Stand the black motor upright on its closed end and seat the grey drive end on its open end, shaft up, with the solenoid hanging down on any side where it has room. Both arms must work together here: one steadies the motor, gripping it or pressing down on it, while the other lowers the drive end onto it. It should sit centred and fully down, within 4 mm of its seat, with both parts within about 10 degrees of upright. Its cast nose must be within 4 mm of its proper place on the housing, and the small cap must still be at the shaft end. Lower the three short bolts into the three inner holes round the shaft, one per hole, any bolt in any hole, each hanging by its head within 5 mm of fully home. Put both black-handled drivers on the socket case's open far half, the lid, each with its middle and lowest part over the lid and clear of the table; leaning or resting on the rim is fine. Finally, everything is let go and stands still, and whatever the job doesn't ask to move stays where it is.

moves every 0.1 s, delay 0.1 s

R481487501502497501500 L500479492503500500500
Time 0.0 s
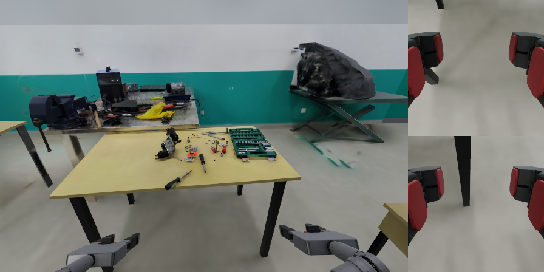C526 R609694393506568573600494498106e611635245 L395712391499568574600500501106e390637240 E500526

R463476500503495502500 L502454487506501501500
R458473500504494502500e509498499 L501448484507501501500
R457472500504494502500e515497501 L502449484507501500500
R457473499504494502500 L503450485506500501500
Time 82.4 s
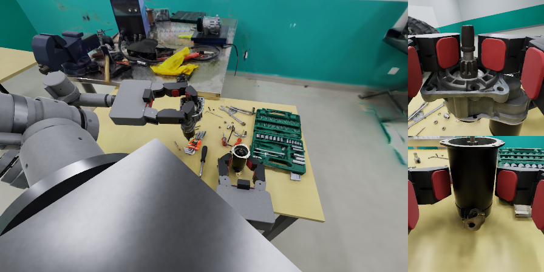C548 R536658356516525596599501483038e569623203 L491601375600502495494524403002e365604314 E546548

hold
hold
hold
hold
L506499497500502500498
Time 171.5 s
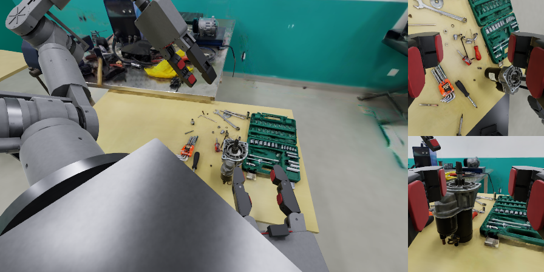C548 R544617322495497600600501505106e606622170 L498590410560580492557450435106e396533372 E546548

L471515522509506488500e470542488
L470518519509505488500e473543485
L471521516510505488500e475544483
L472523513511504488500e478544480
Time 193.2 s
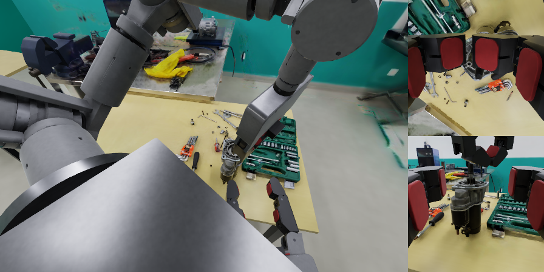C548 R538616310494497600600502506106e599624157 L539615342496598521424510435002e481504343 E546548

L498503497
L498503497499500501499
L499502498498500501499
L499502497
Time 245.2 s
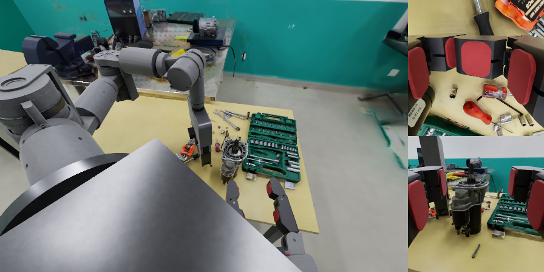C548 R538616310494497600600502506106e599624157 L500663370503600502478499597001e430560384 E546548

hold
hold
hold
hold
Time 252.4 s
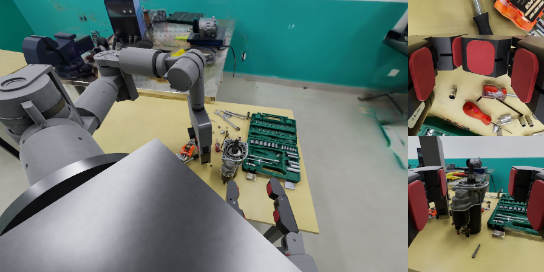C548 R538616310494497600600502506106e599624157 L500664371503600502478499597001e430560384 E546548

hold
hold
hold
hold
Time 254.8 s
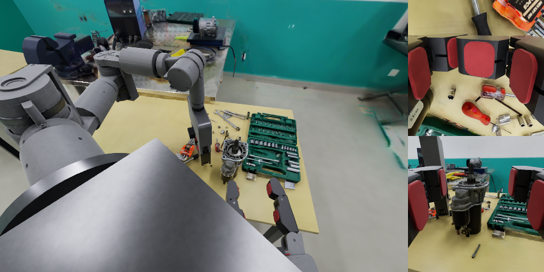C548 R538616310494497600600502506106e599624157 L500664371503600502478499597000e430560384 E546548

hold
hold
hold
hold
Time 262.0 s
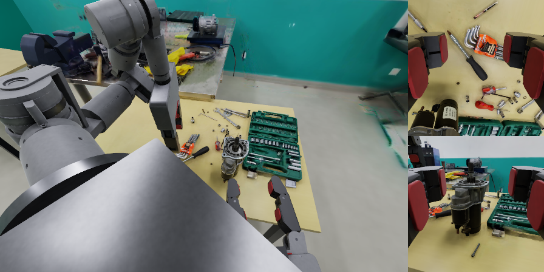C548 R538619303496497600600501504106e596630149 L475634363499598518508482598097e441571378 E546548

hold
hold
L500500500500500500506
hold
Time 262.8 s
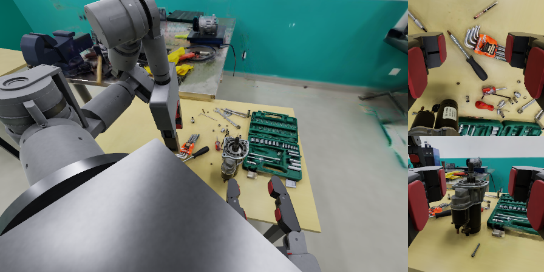C548 R538619303496497600600501504106e596630149 L475634363499598518508482598097e441571378 E546548

L489497507499491501500e487493502
L483495510498486501500e479491503
L478494511497482502500e473489502
L475493512496478501500e467487501
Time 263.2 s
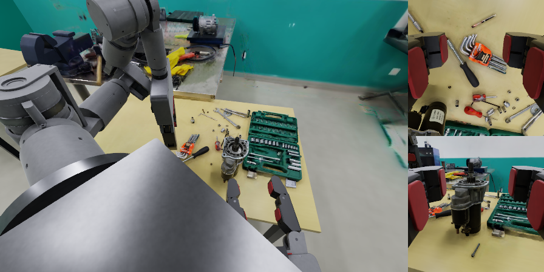C548 R538619303496497600600501504106e596630149 L470632366494599515492485599096e434568379 E546548

L471491513495474500500e460487499
L469490512494471500500e456486496
L469490510493468498500e452487492
L469491509492465496505e448489487
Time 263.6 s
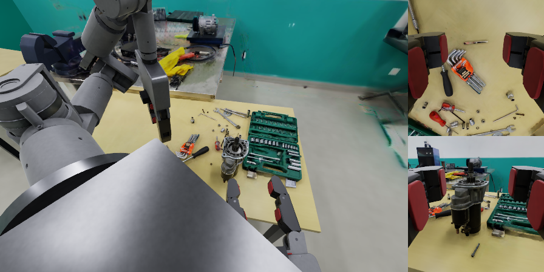C548 R538619303496497600600501504106e596630149 L457629372490599503454492589097e417563378 E546548

L469491508491462495500e446492482
L472491507490460493500e446495477
L474491507489458490505e446499471
L475493507488457488500e447504465
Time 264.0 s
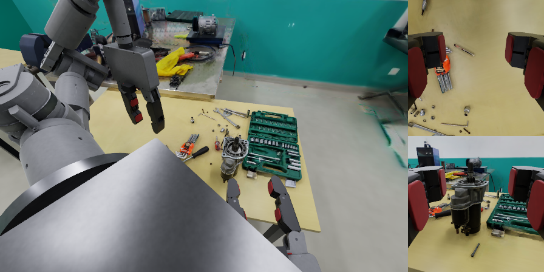C548 R538619303496497600600501504106e596629149 L444625375502599486413509549100e395560369 E546548

L475494508487456486500e450509460
L476496509487456484500e455514456
L477498510486457483500e461518454
L475501510485457482500e466522451
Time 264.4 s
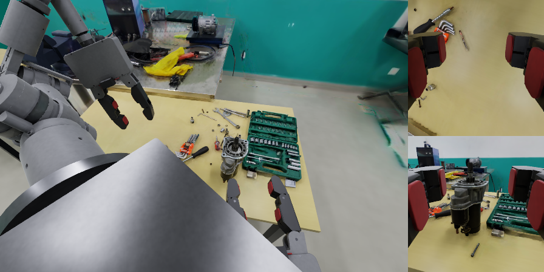C548 R538619303496497600600501504106e596629149 L433623378535591479407532483098e374565352 E546548

L474504510485458481500e473525450
L473508509485459480505e479529449
L472512507485461479500e486531449
L473516505485464479500e492530452
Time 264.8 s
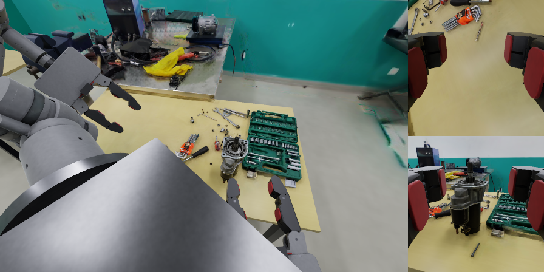C548 R538619303496497600600501504106e596629149 L422626382568573493447542426095e363575331 E546548

L474520502485466480506e498530455
L476523499485469481500e503529458
L478526495486472481500e506527462
L483526494487476483500e509525466
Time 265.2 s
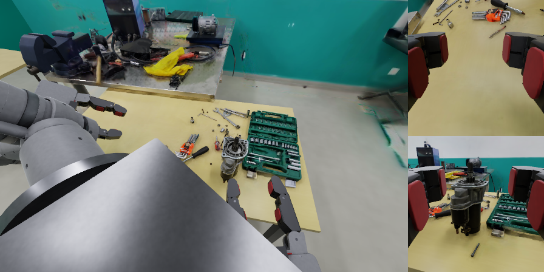C548 R538619303496497600600501504106e596630149 L411635382584551517501530405096e362588312 E546548

L486525493488479485500e510522471
L489523492490482487500e510519475
L493519493492486490500e509515480
L495515494494490493505e507510486
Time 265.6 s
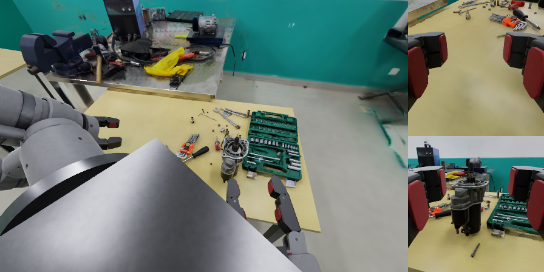C548 R538619303496497600600501504106e596630149 L406645379586537535534510407098e366596301 E546548

L497508496497494495500e504505493
L499503499499498498500e501501498
L500500500500500500505
hold
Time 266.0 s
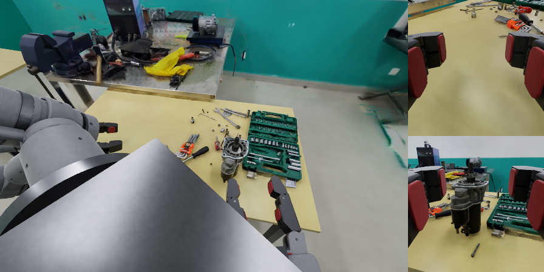C548 R538619303496497600600501504106e596630149 L405649378585534540542504409099e368599297 E546548

hold
L500500500500500500505
hold
hold
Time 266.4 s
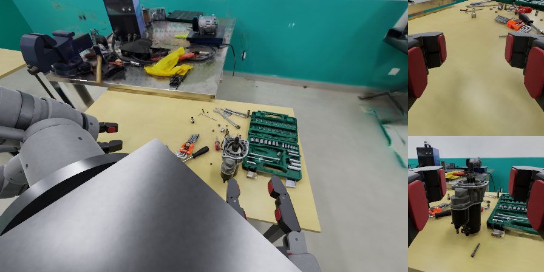C548 R538619303496497600600501504106e596630149 L405649378585534540541504409100e368599297 E546548

hold
hold
B499495500
B499490500
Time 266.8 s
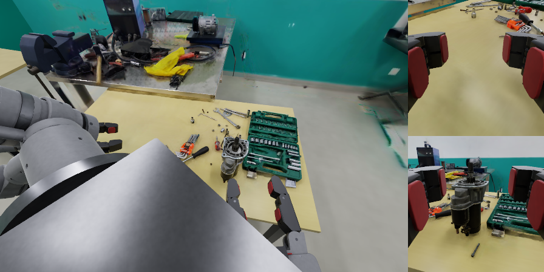C548 R538619303496497600600501504106e596630149 L405649378585534540541504409096e368599297 E546548

B498485499
B497482499
B497480499
L500500500500500500505 B496480500
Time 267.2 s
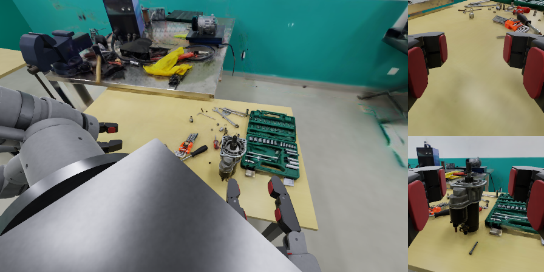C549 R534620304495497600600501505106e593631150 L401650378585534541542504409098e364600297 E546548

B497480500
B496480499
L500499500500500500505 B497480499
B496480499
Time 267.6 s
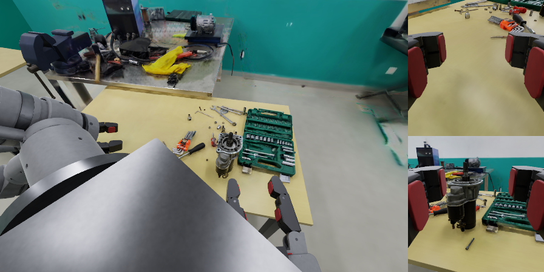C549 R538618308494497600600501506106e598629154 L405648380585534541543504410100e368598300 E546548

B496480499
L500500500500500500505 B496479499
B496479499
B497479499
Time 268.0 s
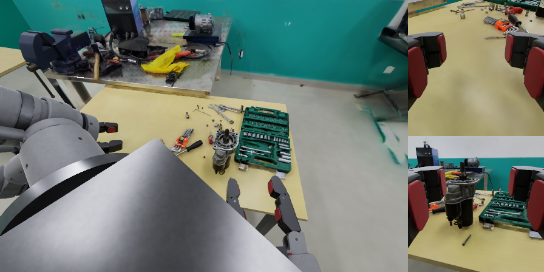C548 R534618308495497600600501505106e593629154 L401648382585534541542504409096e364598301 E546548

B497480499
B497480499
B497480499
B496480499
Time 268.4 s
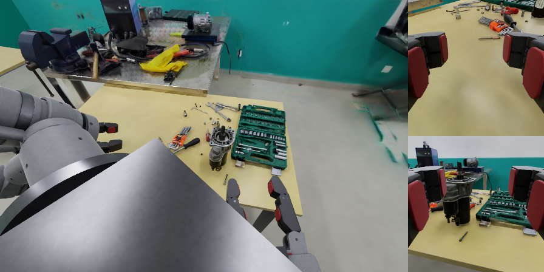C548 R535618309494497600600501506106e596629156 L402648382584534542543504410095e366598301 E546548

L500500500500500500505 B496480499
B496480499
B496480499
L500499500500500500505 B497480499
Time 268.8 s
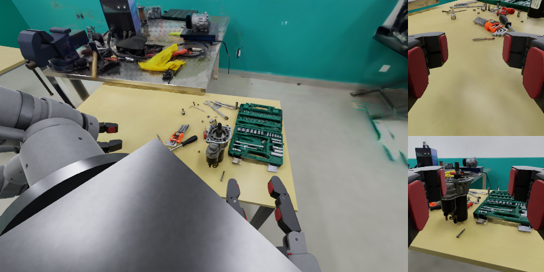C548 R533619309494497600600501506106e594629156 L399649381584534542543504410097e364599300 E546548

B497479499
B497479499
L500500500500500500506 B496479498
B496479498
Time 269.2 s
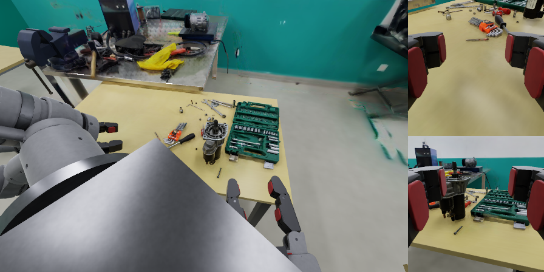C548 R536620308494497600600501506106e597631155 L402650380584534542543504410100e366600299 E546548

B496480499
B496480499
B497480499
B497480499
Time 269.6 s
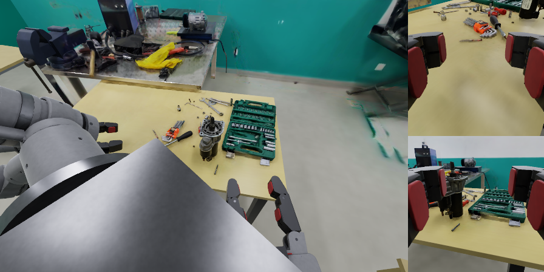C548 R535614308494497600600501506106e595624154 L401644380584534542543504410097e365594299 E546548

B497480499
L500500500500500500505 B496480499
B496480499
B496479499
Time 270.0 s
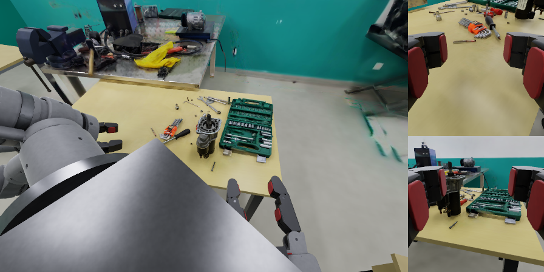C549 R538619311494497600600501506106e599630157 L404649382584534542543504410095e368599301 E546548

L500499500500500500505 B496479498
B497479498
B497480499
L500500500500500500506 B497480499
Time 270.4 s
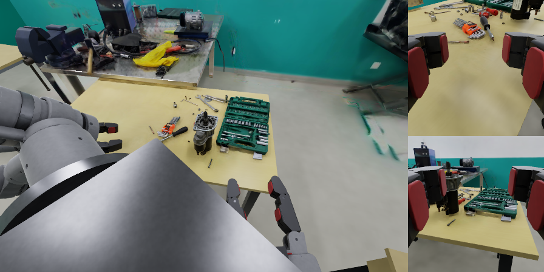C548 R540620306494497600600501506106e600631152 L406650377584534542543504410096e370600296 E546548

B496480499
B496480499
B496480499
B496480499
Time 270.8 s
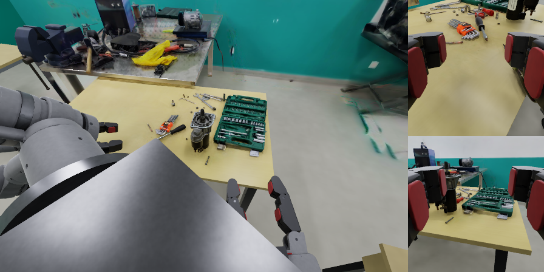C549 R536619308494497600600501506106e597630155 L402649380584534542543504410100e367600299 E546548

B497480499
B497480498
L500499500500500500505 B497479498
B496479499
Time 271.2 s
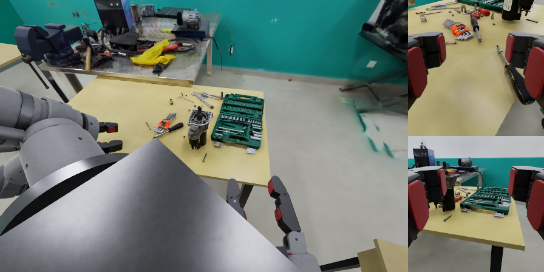C549 R534619307495497600600501505106e594630153 L401649379585534541543504410099e364599299 E546548

B496479499
B496479499
B496480499
B497480499
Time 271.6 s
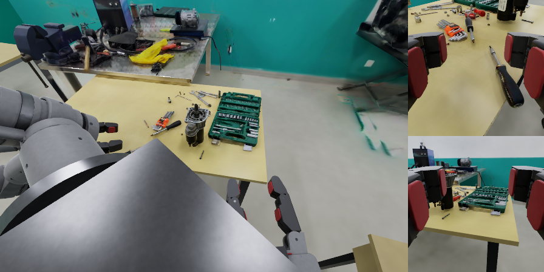C548 R534617312494497600600501506106e594628158 L400647384584534541543504410095e364598303 E546548

L500500500500500500506 B497480499
B497480499
B497480499
B496480499
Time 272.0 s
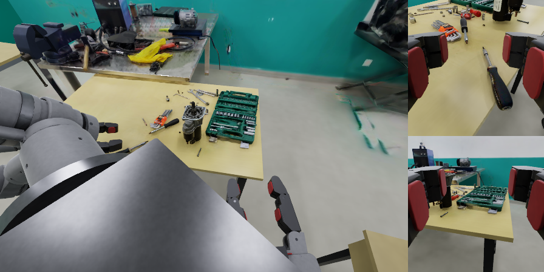C547 R536616309495497600600501505106e595627155 L402646382585534541542504409097e366596302 E546548

B496480499
B496479499
B496479498
B497484499
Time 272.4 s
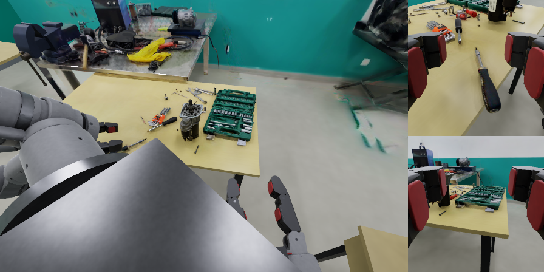C548 R533618308496497600600501504106e591629154 L400648382585534540541504409100e363599302 E546548

B498489499
B499494499
hold
hold
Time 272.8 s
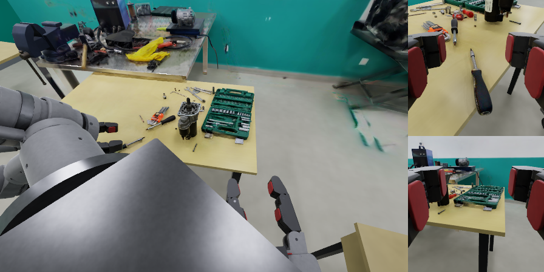C549 R534622308494497600600501506106e595633154 L400652379584534542543504410098e364603298 E546548

hold
L500500500500500500505
hold
hold
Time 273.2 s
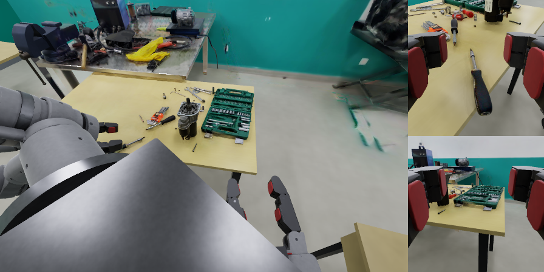C549 R534622308494497600600501506106e595633154 L400652379584534542543504410095e364603298 E546548

L500499500500500500505
hold
hold
L500500500500500500506
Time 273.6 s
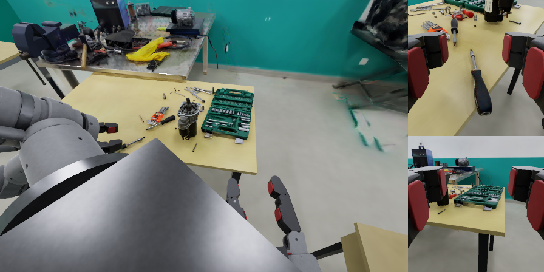C549 R534622308494497600600501506106e595633154 L400652379584534542543504410097e364603298 E546548

hold
hold
hold
hold
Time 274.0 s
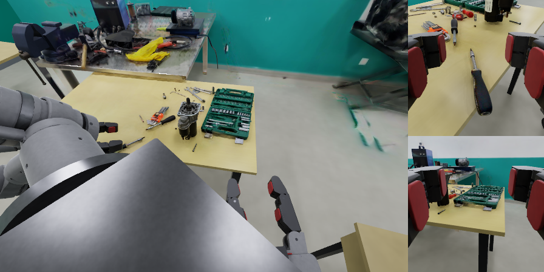C549 R534622308494497600600501506106e595633154 L400652379584534542543504410101e364603298 E546548

hold
hold
hold
hold
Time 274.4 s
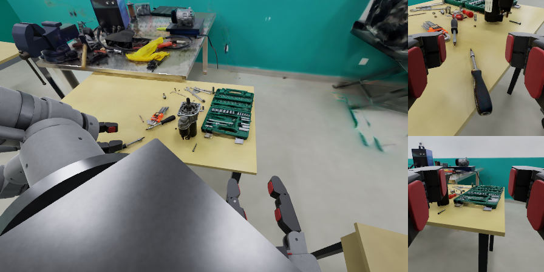C549 R534622308494497600600501506106e595633154 L400652379584534542543504410098e364603298 E546548

hold
L500500500500500500505
hold
hold
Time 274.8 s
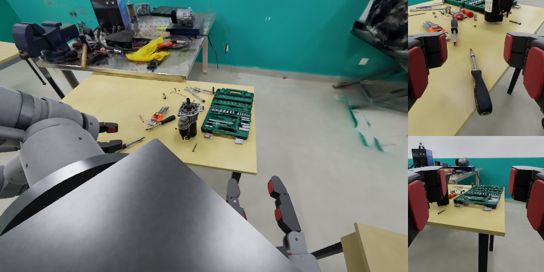C549 R534622308494497600600501506106e595633154 L400652379584534542543504410095e364603298 E546548

L500499500500500500505
hold
hold
L500500500500500500505
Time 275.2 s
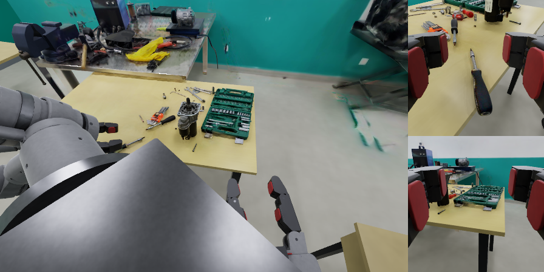C549 R534622308494497600600501506106e595633154 L400652379584534542543504410097e364603298 E546548

hold
hold
L500500500500500500505
hold
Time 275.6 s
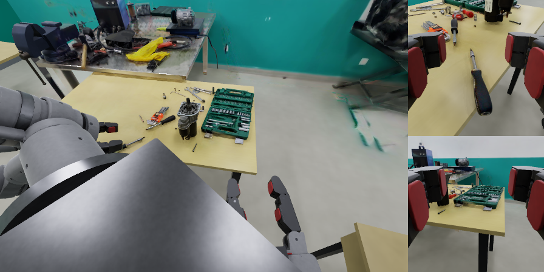C549 R534622308494497600600501506106e595633154 L400652379584534542543504410100e364603298 E546548

hold
hold
hold
hold
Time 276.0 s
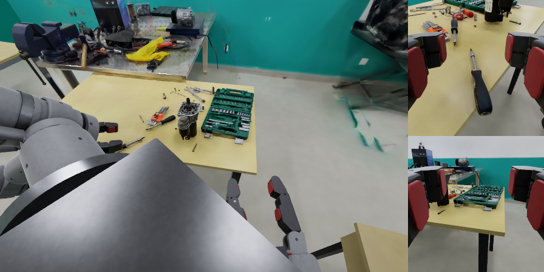C549 R534622308494497600600501506106e595633154 L400652379584534542543504410096e364603298 E546548

hold
hold
hold
hold
